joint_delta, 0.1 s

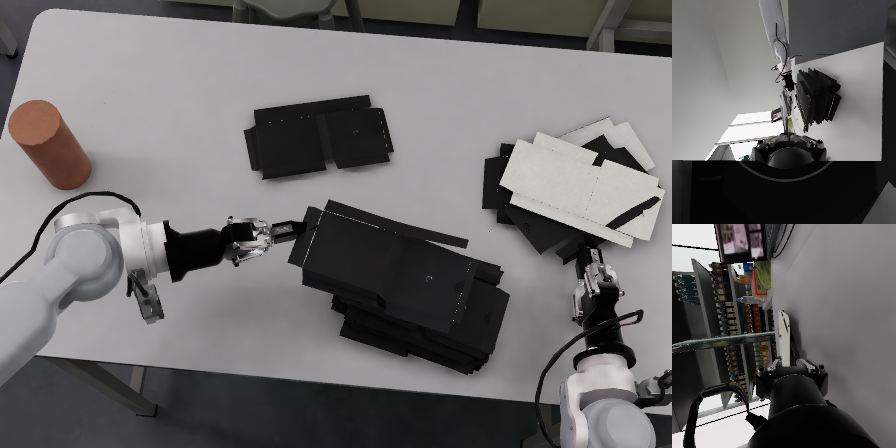R joints -74 47 24 98 136 7 3, 573 -357 47, 96 11 -25, -25 5 -97, 25. L joints 34 -38 17 -95 47 -35 -8, 506 28 156, 39 -92 -11, 3 14 -99, 1. Camera 141 -54 1117, 36 5 -93, 14 -99 0

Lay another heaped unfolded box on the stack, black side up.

R508504495493497498499501 L501488506499507512504499
